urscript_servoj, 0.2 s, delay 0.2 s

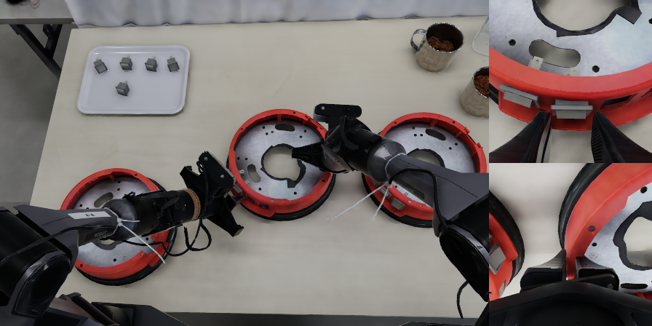R joints 35 110 -64 -16 36 51, 338 -104 63, 27 -2 -96, 5 100 0, 8. L joints -31 96 -26 43 -17 -29, 261 94 56, 42 -47 -77, -73 -68 1, 30. Camera 0 1 853, 38 8 -92, 6 -100 -7
servoj([0.6069, 1.9161, -1.1154, -0.2866, 0.6360, 0.8848]) # right
rq_move(234) # right
servoj([-0.5346, 1.6780, -0.4565, 0.7502, -0.2984, -0.5042]) # left
rq_move(179) # left

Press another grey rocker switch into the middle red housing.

servoj([0.6160, 1.9301, -1.0976, -0.2821, 0.6316, 0.8828]) # right
rq_move(255) # right
servoj([-0.5205, 1.6572, -0.4548, 0.8896, -0.2659, -0.6114]) # left
rq_move(169) # left
